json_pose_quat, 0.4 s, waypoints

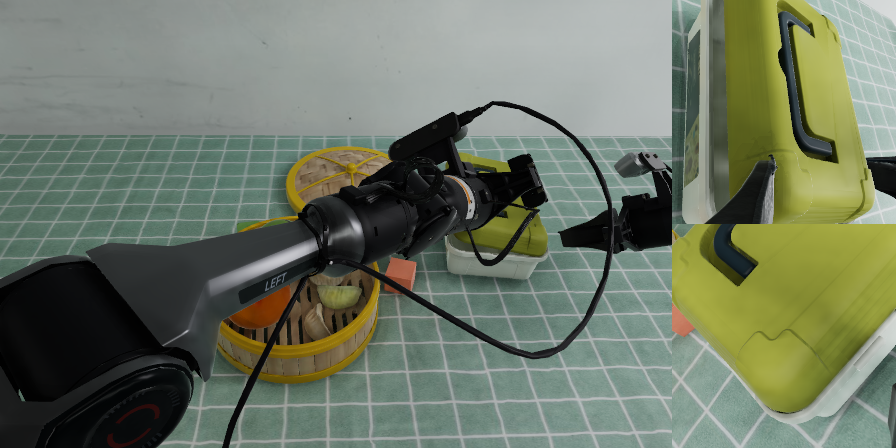R 478 -300 61, 39 68 -62, 59 -70 -40, 0. L 457 -166 146, 64 -59 -49, -21 -75 63, 93. Camera 14 27 513, 74 -2 -68, -2 -100 1
{"right": {"position": [0.478, -0.300, 0.061], "rotation": [0.312, -0.869, -0.230, -0.308], "gripper": 0.000}, "left": {"position": [0.457, -0.166, 0.146], "rotation": [0.355, 0.862, 0.025, 0.361], "gripper": 0.093}}

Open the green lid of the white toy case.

{"right": {"position": [0.478, -0.300, 0.062], "rotation": [0.312, -0.869, -0.231, -0.308]}, "left": {"position": [0.478, -0.143, 0.126], "rotation": [0.379, 0.865, 0.132, 0.302], "gripper": 0.092}}
